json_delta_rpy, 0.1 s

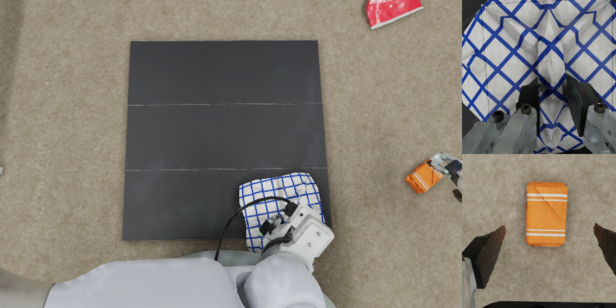R 302 -529 75, 16 -26 -95, -85 -53 0, 82. L 240 -158 82, 26 -22 -94, -67 -75 -1, 23. Camera 287 -38 732, 17 -3 -99, -9 -100 2

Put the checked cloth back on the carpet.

{"left": {"position": {"x": 3.7, "y": 5.8, "z": 1.7}, "grip": 0.00}}
